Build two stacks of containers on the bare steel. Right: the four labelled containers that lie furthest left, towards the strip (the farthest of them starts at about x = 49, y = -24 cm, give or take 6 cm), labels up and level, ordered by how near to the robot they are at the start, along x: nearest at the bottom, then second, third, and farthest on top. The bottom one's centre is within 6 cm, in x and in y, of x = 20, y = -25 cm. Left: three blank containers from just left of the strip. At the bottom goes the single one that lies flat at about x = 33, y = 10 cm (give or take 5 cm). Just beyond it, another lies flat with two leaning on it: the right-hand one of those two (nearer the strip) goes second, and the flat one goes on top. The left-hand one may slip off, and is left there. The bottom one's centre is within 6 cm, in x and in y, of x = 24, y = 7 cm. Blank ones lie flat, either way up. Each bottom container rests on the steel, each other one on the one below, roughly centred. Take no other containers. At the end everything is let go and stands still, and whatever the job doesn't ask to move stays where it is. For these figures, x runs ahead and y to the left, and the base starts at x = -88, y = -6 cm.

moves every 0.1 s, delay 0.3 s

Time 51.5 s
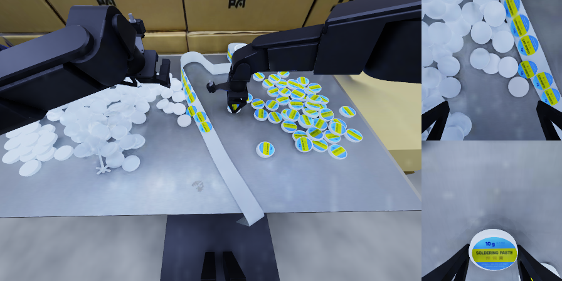C561 R520604350500600499504501600053e579520317 L453570341503592539600500493099e388532291

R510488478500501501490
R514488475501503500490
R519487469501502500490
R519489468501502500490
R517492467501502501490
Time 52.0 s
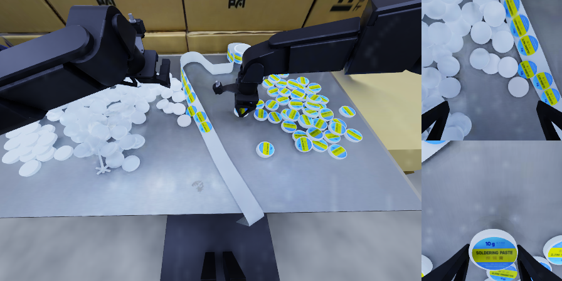C561 R525599339500600499508501600053e590516313 L453570341503592539600500493099e388532291

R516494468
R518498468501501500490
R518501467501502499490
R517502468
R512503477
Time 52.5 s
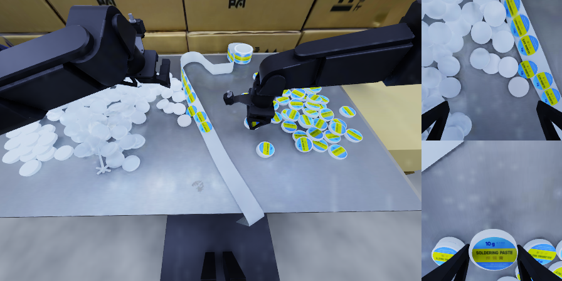C561 R532596323498600500512501599053e602515307 L453570341503592539600500493099e388532291

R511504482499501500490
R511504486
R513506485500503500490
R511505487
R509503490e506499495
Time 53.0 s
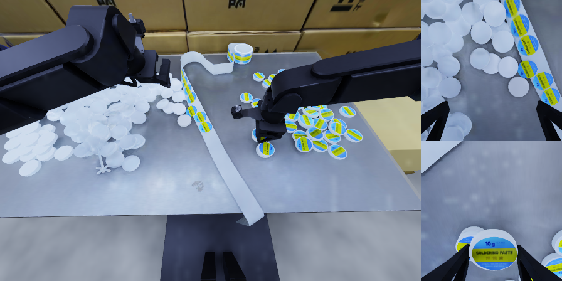C561 R536597311499600500514500599053e608516303 L453570341503592539600500493099e388532291

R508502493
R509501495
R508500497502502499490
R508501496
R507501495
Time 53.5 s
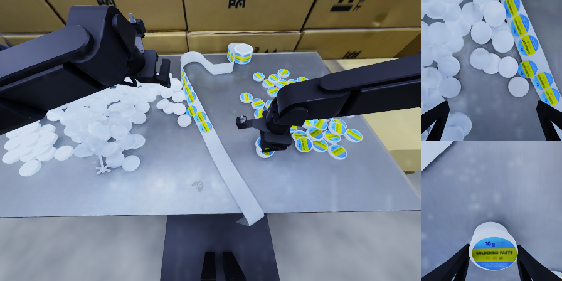C561 R539600305499600498515502599053e610517301 L453570341503592539600500493099e388532291

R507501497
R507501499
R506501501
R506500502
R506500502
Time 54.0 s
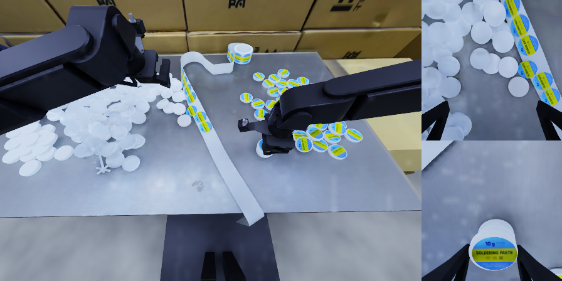C561 R540600303499600499515501599053e611517300 L453570341503592539600500493099e388532291

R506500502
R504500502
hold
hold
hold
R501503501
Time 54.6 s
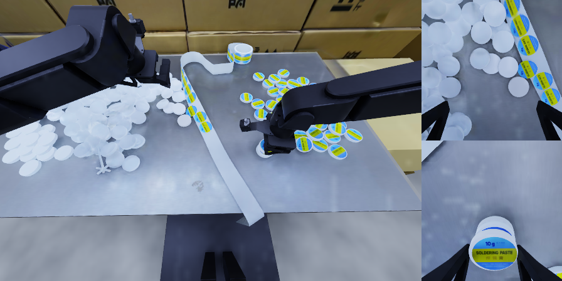C561 R541600303499600500516500599053e612517299 L453570341503592539600500493099e388532291

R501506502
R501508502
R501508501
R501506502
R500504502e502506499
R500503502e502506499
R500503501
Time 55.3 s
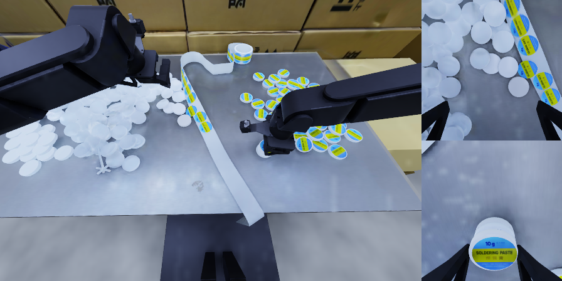C561 R542601303499600500516500599053e612518299 L453570341503592539600500493099e388532291

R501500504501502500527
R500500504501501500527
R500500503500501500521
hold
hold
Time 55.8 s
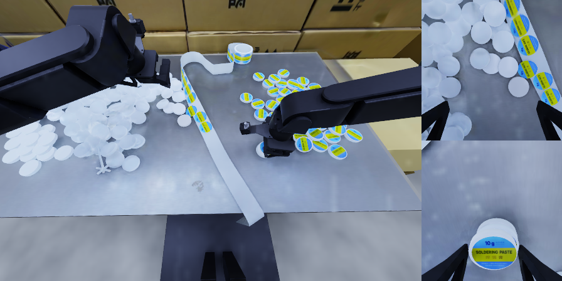C561 R542602302500600500516500599066e612520299 L453570341503592539600500493099e388532291

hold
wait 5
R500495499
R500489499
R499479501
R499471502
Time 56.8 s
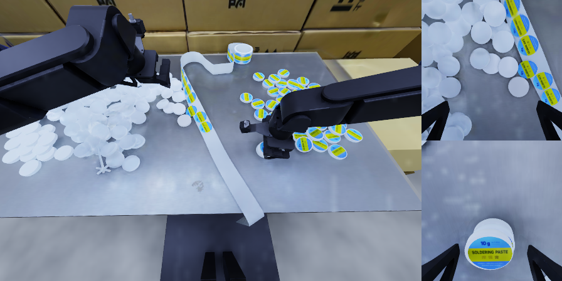C561 R542602303500600500517500599078e613519299 L453570341503592539600500493099e388532291

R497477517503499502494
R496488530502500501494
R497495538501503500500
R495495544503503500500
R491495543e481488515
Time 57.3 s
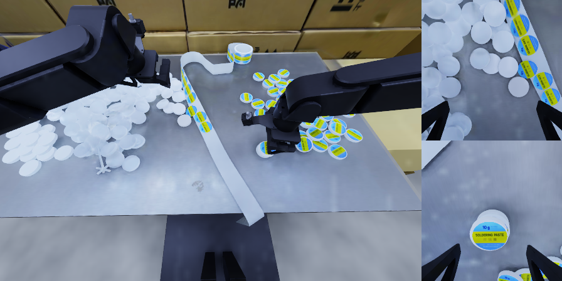C561 R542595305500600498517502599073e613515298 L453570341503592539600500493099e388532291

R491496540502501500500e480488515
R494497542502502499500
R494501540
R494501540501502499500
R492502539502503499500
